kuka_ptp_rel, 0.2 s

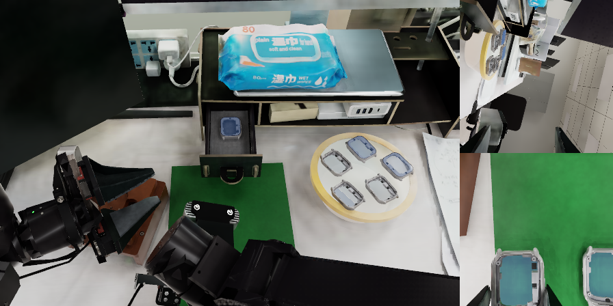R joints 58 109 72 -24 11 62, 261 64 47, 39 28 -88, -4 -94 -32, 36. L joints -10 83 32 42 54 -92, 330 108 183, 43 -90 -10, 22 0 98, 48. Camera 72 19 604, 59 -3 -80, -5 -100 0

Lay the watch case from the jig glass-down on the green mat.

R: PTP_REL {A1 1.95, A2 5.07, A3 7.24, A4 -8.49, A5 4.91, A6 -0.41}
R: GRIP(25.4)
L: PTP_REL {A1 1.42, A2 -0.59, A3 -0.20, A4 -0.74, A5 1.79, A6 0.36}
L: GRIP(47.5)
